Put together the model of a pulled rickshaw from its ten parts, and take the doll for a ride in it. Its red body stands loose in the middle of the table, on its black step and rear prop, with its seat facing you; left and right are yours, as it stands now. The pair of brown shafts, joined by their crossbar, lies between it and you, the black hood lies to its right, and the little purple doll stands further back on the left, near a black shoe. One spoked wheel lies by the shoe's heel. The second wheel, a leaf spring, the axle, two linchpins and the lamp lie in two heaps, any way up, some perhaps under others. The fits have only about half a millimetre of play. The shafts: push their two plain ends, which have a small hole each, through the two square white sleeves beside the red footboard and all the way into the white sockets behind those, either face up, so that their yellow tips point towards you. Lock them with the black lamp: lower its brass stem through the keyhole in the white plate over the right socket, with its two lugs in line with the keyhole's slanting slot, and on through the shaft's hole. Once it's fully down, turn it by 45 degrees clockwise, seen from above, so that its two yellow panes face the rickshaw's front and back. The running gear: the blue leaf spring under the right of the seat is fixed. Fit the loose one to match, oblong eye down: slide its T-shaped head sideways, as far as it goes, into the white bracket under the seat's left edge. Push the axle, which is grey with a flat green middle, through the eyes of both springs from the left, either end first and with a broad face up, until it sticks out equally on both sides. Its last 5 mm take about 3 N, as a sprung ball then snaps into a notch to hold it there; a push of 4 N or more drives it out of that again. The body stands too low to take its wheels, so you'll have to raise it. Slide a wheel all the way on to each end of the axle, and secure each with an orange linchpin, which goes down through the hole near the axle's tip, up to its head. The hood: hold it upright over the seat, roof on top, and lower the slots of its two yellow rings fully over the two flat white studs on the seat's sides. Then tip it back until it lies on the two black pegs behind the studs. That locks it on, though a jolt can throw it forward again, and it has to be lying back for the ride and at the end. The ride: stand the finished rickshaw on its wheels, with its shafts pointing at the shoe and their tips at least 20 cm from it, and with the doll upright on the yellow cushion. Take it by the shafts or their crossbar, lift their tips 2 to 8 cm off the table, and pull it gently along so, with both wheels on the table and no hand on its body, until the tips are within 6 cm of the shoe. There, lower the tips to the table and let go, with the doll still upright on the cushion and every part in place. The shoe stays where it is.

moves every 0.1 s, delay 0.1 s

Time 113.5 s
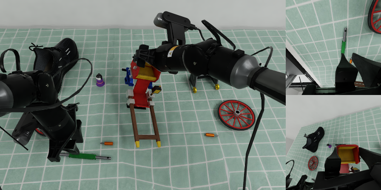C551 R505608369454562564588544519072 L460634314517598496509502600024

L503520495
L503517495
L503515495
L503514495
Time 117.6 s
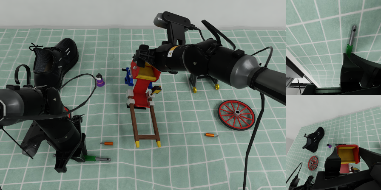C551 R505608369454562564588544519072 L462642311518598493507506600011

L501499507503500500490
L501499507503500500490
L502501506
L502503506
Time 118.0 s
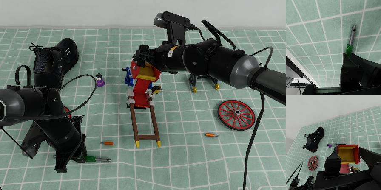C551 R505608369454562564588544519072 L462642311518598493507506600011

L502505506
L502503506
L502500506
L502500506
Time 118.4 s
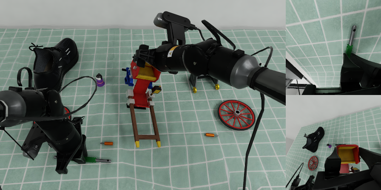C551 R505608369454562564588544519072 L462644311518598493507506600011

L502501506
L502501506
L502500506
L502500506
L502501506
L502501506
L502500506
L502500506
L502501506
L501501506
L501500506
L501500502501500500514
L500500499500500500500
L500500499500500500511
hold
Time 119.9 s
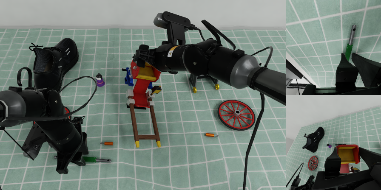C551 R505608369455562564588544519072 L462644311519598493507506600023

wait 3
L496488501
L492476501499501500500
L482476499497502494500
L472478498497503488500
R500500499501503499490 L470484497499504483500
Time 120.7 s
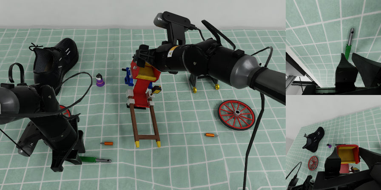C551 R505608369455562564588544519072 L459641311522597490508508599024

R501500499503505499490 L473486497502504480500
R499500498504506500490 L477486498505504479500
R497497497506505501490 L479487498507503479500
R497493498505503502490 L483487500509502482500
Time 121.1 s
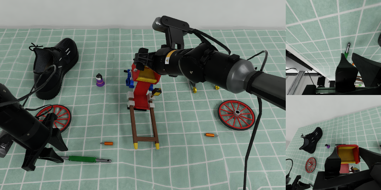C551 R506610369459562567590541516072 L449638311541591493511503599024

R498490500504501502490 L486488501509502485500
R498489500503500502490 L489488501508501487500
R499489500 L491489500507501490500
R500490500 L493490500507501492500
